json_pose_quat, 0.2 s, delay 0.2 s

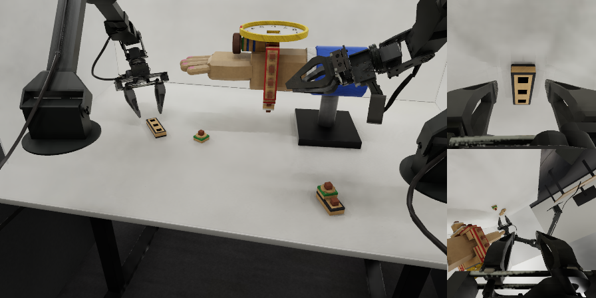R 202 -83 234, 0 90 -43, -85 22 47, 47. L 420 327 44, -38 -31 -87, 62 -78 1, 55. Camera -451 -73 476, 84 17 -52, 20 -98 0
{"right": {"position": [0.202, -0.083, 0.234], "rotation": [0.261, -0.415, 0.736, 0.467], "gripper": 0.047}, "left": {"position": [0.420, 0.327, 0.044], "rotation": [0.088, 0.913, 0.318, -0.238], "gripper": 0.055}}

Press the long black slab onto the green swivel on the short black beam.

{"right": {"rotation": [0.261, -0.416, 0.736, 0.467], "gripper": 0.049}, "left": {"position": [0.410, 0.317, 0.027], "rotation": [0.087, 0.914, 0.311, -0.247], "gripper": 0.056}}
